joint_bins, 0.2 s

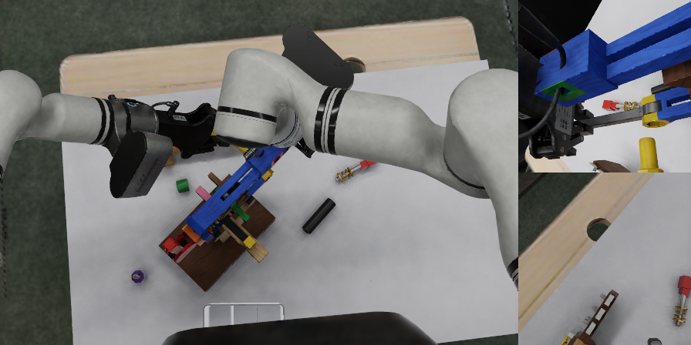R joints 84 112 -146 -53 65 82 122, 361 -68 189, 16 -23 -96, -77 -64 2, 10. L joints -46 -101 120 37 70 62 340, 373 39 181, 3 -73 -69, -49 59 -64, 20. Camera 147 14 1018, 19 -2 -98, -11 -99 0

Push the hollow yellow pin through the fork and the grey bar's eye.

128 128 128 128 128 128 128 0 134 126 121 136 140 128 122 0
